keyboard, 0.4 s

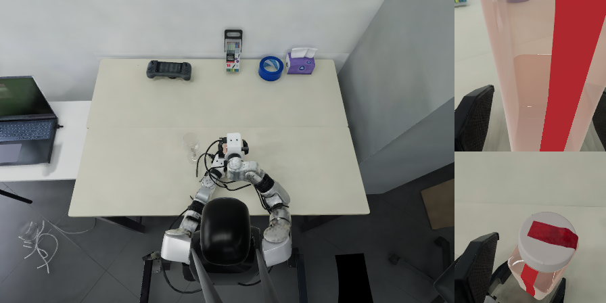R 34 911 434, -3 53 85, 100 -2 5, 77. L 31 1026 439, 51 15 85, 86 0 -51, 63. Camera 1067, 2 92 40, 100 -2 0

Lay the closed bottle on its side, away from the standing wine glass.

R> d1 f1 z4
